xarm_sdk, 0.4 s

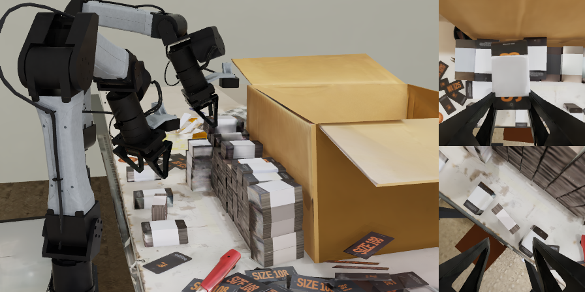R 165 -19 135, 32 26 -91, 62 -78 0, 69. L 334 159 196, 41 2 -91, 2 -100 -1, 46. Camera 34 -1218 508, 22 94 -26, 97 -23 0
right.set_servo_cartesian([165.1, -18.7, 135.2, -179.8, -24.3, 38.2])
right.set_gripper_position(598)
left.set_servo_cartesian([333.7, 159.0, 195.9, -179.3, -24.1, 0.9])
left.set_gripper_position(398)

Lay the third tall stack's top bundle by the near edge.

right.set_servo_cartesian([165.0, -19.0, 135.0, -179.9, -24.2, 38.2])
right.set_gripper_position(607)
left.set_servo_cartesian([299.5, 162.0, 200.7, -179.7, -24.4, 1.3])
left.set_gripper_position(238)
